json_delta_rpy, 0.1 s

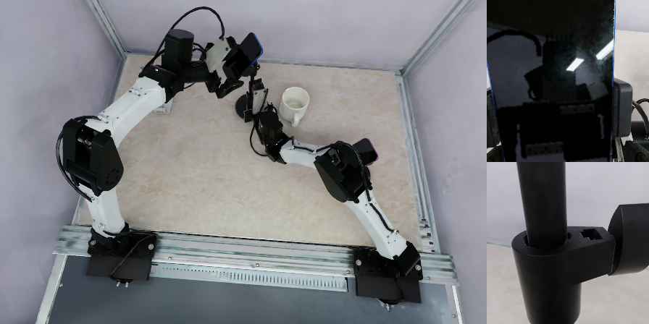R 534 45 82, 93 37 -3, 37 -93 0, 16. L 499 101 244, 45 -79 -41, -89 -45 -11, 91. Camera -39 38 883, 36 2 -93, 7 -100 1

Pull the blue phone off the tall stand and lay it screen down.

{"right": {"grip": 0.00}, "left": {"position": {"x": 0.5, "y": 0.7, "z": 0.2}, "rotation": {"roll": 0.1, "pitch": -0.1, "yaw": 0.2}, "grip": 0.54}}
